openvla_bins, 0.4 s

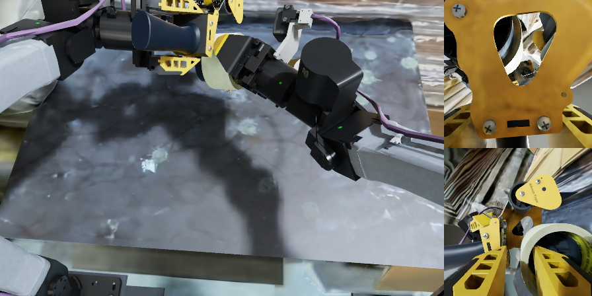R 7 -159 524, -73 -59 36, 42 4 91, 31. L -42 -169 499, 100 6 5, 7 -95 -32, 60. Camera 663, -5 -40 -92

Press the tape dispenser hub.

138 131 129 128 128 128 89 128 128 129 125 128 129 60
